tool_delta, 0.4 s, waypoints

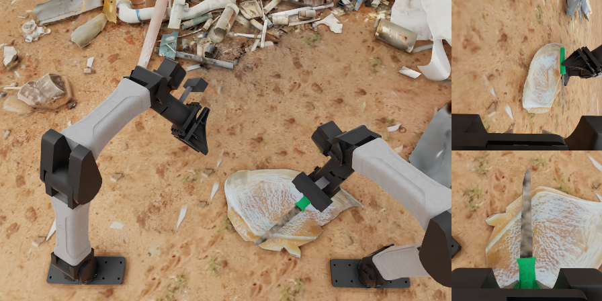R 220 827 214, -41 84 -36, -64 2 77, 23. L -76 769 328, 71 65 -29, 47 -73 -49, 44. Camera 910, -1 92 39, 100 1 0

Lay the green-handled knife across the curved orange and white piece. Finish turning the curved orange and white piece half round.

R481503535499503496477 L486451408541527499499
